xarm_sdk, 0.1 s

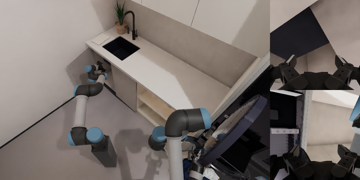R -135 -507 1050, 91 -39 11, 40 90 -15, 85. L 984 323 728, 68 -48 -55, -73 -49 -47, 85. Camera -414 -53 2114, 59 -1 -81, -1 -100 0
right.set_servo_cartesian([-134.7, -507.1, 1049.5, -53.8, 79.0, -77.4])
right.set_gripper_position(850)
left.set_servo_cartesian([983.7, 323.5, 728.3, -139.5, -43.3, -86.4])
left.set_gripper_position(849)

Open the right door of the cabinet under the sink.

right.set_servo_cartesian([-134.9, -507.0, 1049.5, -53.9, 79.1, -77.5])
left.set_servo_cartesian([974.8, 275.6, 716.0, -134.6, -41.5, -100.3])
